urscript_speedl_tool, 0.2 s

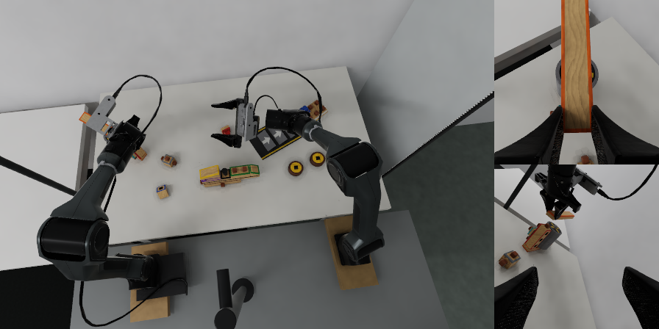R -104 703 419, -98 7 17, 8 -69 72, 88. L -397 740 384, -48 78 40, 49 -14 86, 31. Camera 908, -2 93 37, 100 2 0

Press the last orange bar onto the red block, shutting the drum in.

speedl(in_tool([0.000, 0.000, 0.000, 0.00, 0.00, 0.00]), a=5) # right
rq_move(16) # right
speedl(in_tool([-0.021, -0.010, 0.023, -0.02, 0.00, 0.00]), a=5) # left
rq_move(255) # left
